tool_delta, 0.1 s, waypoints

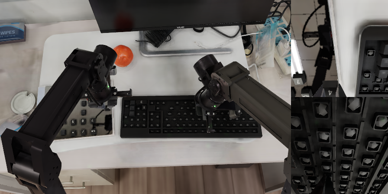R 97 843 311, -24 97 0, -2 0 -100, 0. L -183 805 323, 0 100 -6, 100 0 3, 15. Camera 867, -7 91 40, 100 8 0

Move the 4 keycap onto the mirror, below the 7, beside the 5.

R498501508498499499500 L506463511502497506485
